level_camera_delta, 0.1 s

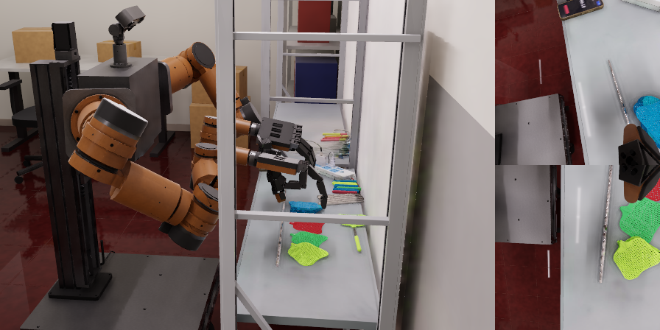R 141 707 1613, 0 100 1, -70 -1 72, 112, tips -94 -58 161, -150 -177 146, -125 -198 142, -37 -90 43, -19 -109 34. L 136 715 1904, -3 99 11, 90 -3 43, 108, tips -94 60 160, -146 175 147, -122 196 143, -37 90 42, -19 109 34. Camera 851, 0 34 94, 100 0 0

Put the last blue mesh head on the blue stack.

done
